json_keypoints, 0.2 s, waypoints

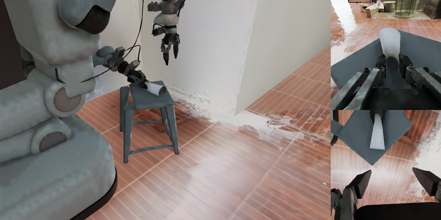R 396 -174 458, 5 -2 -100, 96 28 4, 84. L 340 -84 312, 13 -93 -35, -99 -14 -1, 22. Camera -353 -865 839, 61 59 -53, 70 -72 0
{"right": {"points": [389.1, -171.4, 577.5, 345.5, -189.0, 455.4, 445.6, -159.4, 460.0]}, "left": {"points": [324.2, 27.7, 353.7, 319.1, -86.5, 311.6, 360.5, -80.9, 311.9]}}

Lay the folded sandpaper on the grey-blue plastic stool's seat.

{"right": {"points": [389.4, -172.3, 578.2, 345.3, -189.0, 455.9, 446.3, -160.1, 460.8]}, "left": {"points": [322.9, 27.8, 353.0, 299.4, -89.3, 310.8, 379.7, -77.4, 311.0]}}
